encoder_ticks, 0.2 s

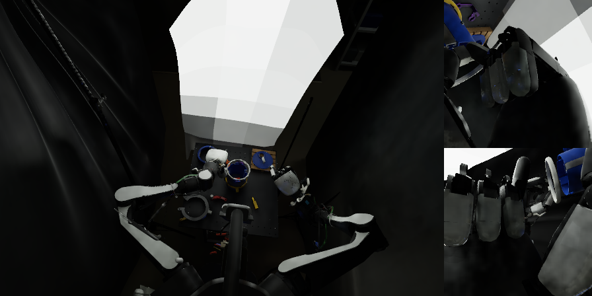R joints -57 -49 58 -9 81 -96, 462 -191 168, 48 53 -70, -31 -65 -70, 65, tips 36 117 70, 40 28 78, 22 74 4, 36 74 -10, 49 73 -28. L joints 7 -63 48 77 53 -30, 464 62 141, 7 -50 -86, 99 13 0, 12, tips 25 -89 81, 24 -49 83, 23 -73 23, 40 -70 12, 57 -68 2. Camera -108 38 1168, 56 4 -83, 11 -99 3
1403,1492,2712,1945,2970,957,65,36,117,70,40,28,78,22,74,4,36,74,-10,49,73,-28,2133,1329,2589,2920,2652,1701,12,25,-89,81,24,-49,83,23,-73,23,40,-70,12,57,-68,2

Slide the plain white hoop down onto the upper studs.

1403,1492,2712,1945,2970,957,70,36,117,70,40,28,78,22,74,4,36,74,-10,49,73,-28,2164,1320,2597,2953,2655,1666,0,25,-89,81,24,-49,83,23,-73,23,40,-70,12,57,-68,2
